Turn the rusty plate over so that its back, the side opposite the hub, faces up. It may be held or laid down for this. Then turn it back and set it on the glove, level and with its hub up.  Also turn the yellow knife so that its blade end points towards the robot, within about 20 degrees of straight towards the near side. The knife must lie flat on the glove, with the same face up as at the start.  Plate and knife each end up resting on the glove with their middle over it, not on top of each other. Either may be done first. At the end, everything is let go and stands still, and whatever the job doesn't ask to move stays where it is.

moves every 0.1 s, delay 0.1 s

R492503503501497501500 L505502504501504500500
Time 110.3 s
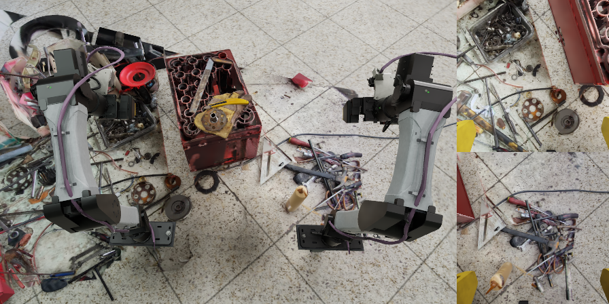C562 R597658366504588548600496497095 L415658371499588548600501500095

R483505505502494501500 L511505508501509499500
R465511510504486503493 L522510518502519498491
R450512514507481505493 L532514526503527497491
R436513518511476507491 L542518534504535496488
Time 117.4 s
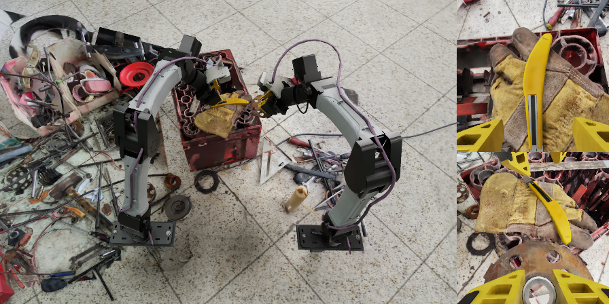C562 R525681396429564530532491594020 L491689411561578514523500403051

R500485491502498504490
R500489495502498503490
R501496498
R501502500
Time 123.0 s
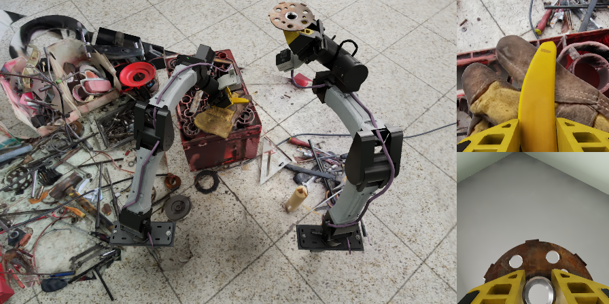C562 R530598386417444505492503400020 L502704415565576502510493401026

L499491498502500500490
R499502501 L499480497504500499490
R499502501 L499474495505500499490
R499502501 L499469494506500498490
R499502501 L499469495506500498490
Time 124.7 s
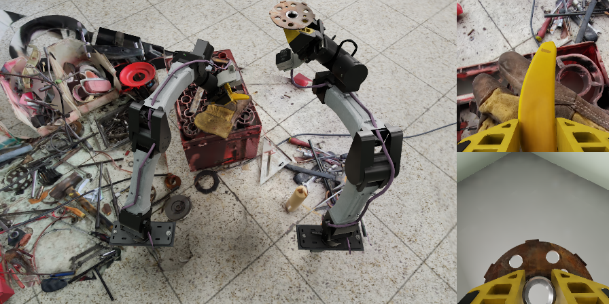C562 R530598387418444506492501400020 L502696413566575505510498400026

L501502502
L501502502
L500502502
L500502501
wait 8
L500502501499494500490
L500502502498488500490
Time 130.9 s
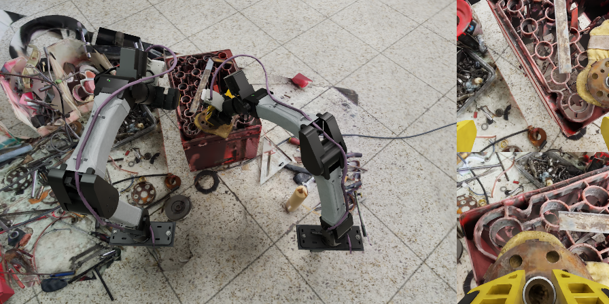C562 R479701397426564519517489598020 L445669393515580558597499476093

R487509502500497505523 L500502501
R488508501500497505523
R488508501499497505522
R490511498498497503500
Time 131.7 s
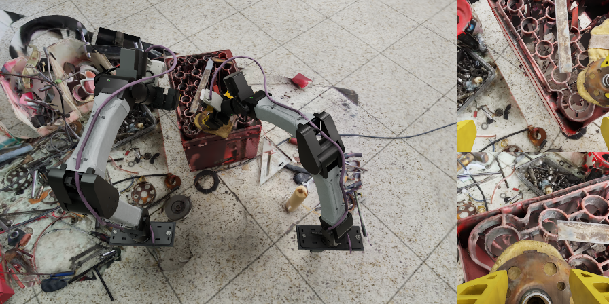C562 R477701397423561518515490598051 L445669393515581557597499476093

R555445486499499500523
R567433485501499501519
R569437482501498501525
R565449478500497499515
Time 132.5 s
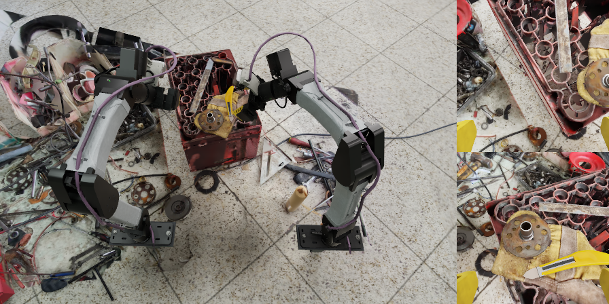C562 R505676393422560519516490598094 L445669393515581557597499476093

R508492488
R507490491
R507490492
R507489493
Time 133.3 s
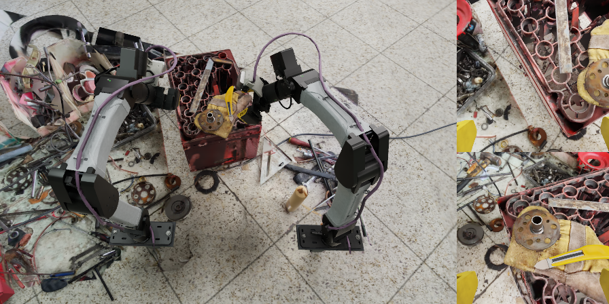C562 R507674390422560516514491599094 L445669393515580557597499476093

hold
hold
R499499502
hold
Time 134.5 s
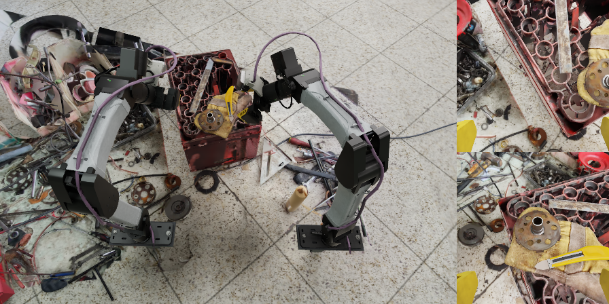C562 R507674390422560516513491599094 L445669393515580557597499476093

hold
hold
hold
hold
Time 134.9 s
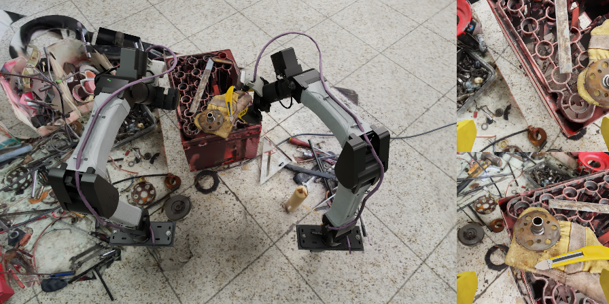C562 R507674390422560516513491599094 L445669393515580557597499476093

hold
hold
hold
hold
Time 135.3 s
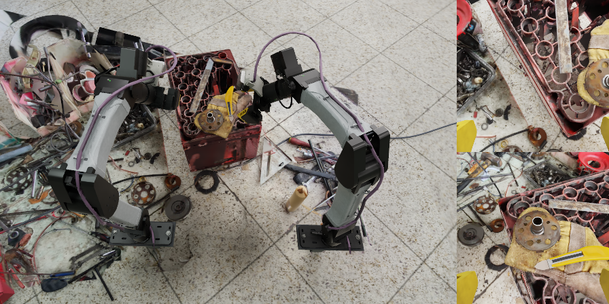C562 R507674390422560516513491599094 L445669393515580557597499476093

done
